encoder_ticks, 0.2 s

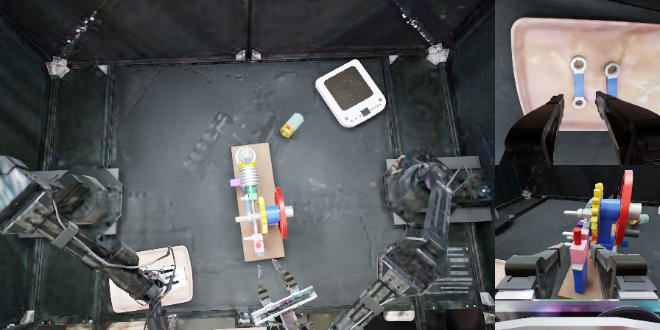R joints 46 47 -23 -68 107 -55, -188 -22 153, 91 35 -22, 35 -93 -5, 29. L joints -44 4 37 -1 49 36, -212 249 43, 0 0 -100, -21 98 0, 31. Camera -158 24 1053, 23 -1 -97, -4 -100 0
2575,2579,1782,1271,3264,1417,29,1550,2092,2468,2040,2604,2460,31

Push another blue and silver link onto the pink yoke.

2575,2579,1782,1271,3264,1417,30,1548,2109,2480,2043,2572,2461,30
